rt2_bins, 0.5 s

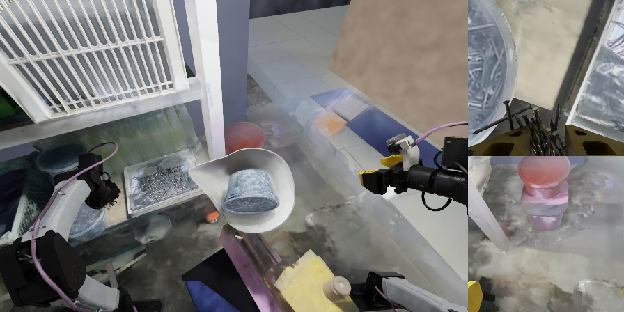R 259 -352 375, 73 34 -59, 42 -91 -1, 89. L 351 510 139, 25 24 -94, 66 -75 -1, 20. Camera -54 55 836, 64 -4 -77, -7 -100 -1

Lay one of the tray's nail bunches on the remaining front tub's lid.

0 128 128 128 128 128 128 12 99 177 128 129 126 125 255
